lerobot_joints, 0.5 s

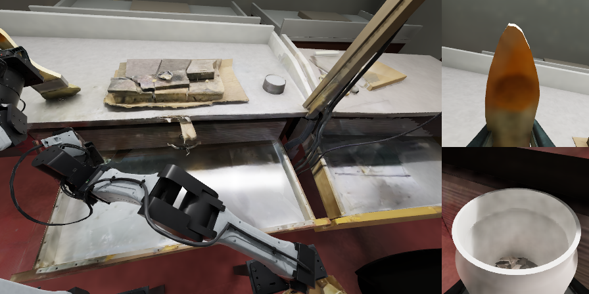R joints 59 158 127 8 31 13, 436 333 131, 85 42 -32, 44 -90 -1, 54. L joints 17 104 72 35 9 -9, 548 367 373, 99 14 5, 13 -98 14, 25. Camera 45 0 629, 55 -20 -81, -20 -97 10
{"right_j1.pos": 59.1, "right_j2.pos": 158.0, "right_j3.pos": 127.5, "right_j4.pos": 8.2, "right_j5.pos": 31.2, "right_j6.pos": 12.6, "right_grip.pos": 55, "left_j1.pos": 16.6, "left_j2.pos": 104.2, "left_j3.pos": 71.8, "left_j4.pos": 35.4, "left_j5.pos": 8.6, "left_j6.pos": -8.8, "left_grip.pos": 26}

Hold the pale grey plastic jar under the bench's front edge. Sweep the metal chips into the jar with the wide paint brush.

{"right_j1.pos": 59.1, "right_j2.pos": 158.0, "right_j3.pos": 127.5, "right_j4.pos": 8.2, "right_j5.pos": 31.1, "right_j6.pos": 12.6, "right_grip.pos": 14, "left_j1.pos": 17.2, "left_j2.pos": 93.4, "left_j3.pos": 57.7, "left_j4.pos": 37.6, "left_j5.pos": 8.7, "left_j6.pos": -8.7, "left_grip.pos": 0}
